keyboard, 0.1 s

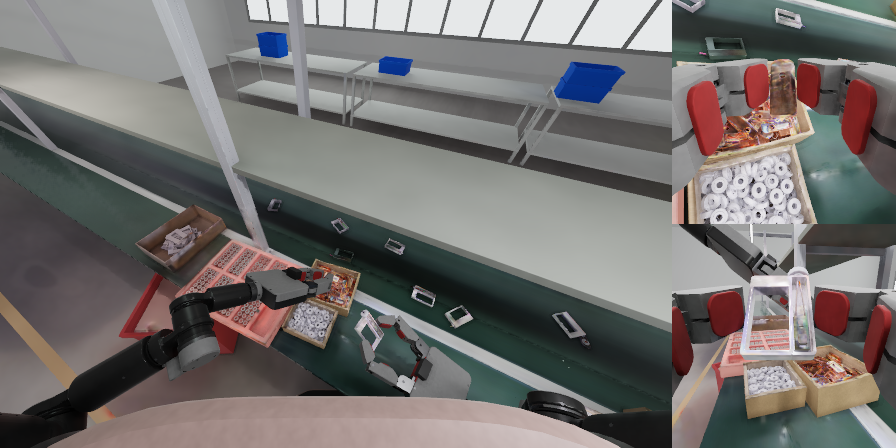R 96 644 211, -78 -16 61, 61 3 79, 33. L -26 684 395, 63 60 50, 75 -28 -60, 22. Base. Camera 879, 1 73 69, 100 -1 0

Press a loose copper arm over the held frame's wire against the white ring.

R> a1 s1 x9 L> a3 r5 s2 k1 x1
